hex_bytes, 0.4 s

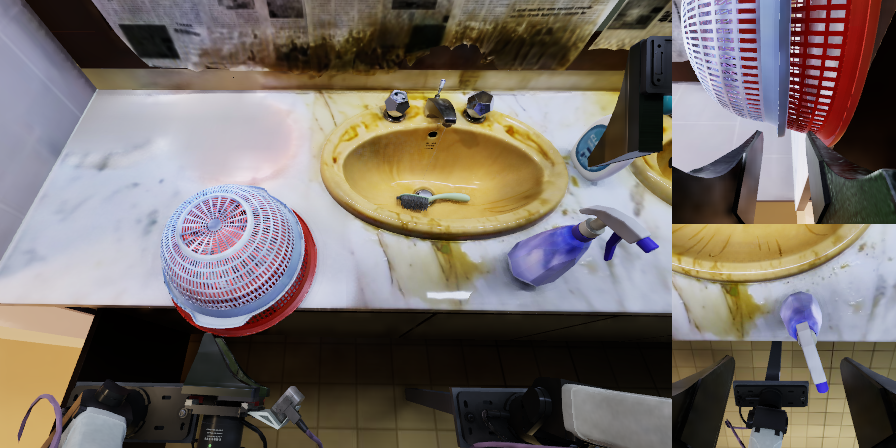R 340 259 222, 0 89 46, 100 1 -2, 87. L -189 501 47, 5 2 100, 5 100 -2, 35. Camera 558, 0 89 46, 100 0 0

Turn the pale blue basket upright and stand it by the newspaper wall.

80080080080080080000080A80E86C7F67EC7FDA7A
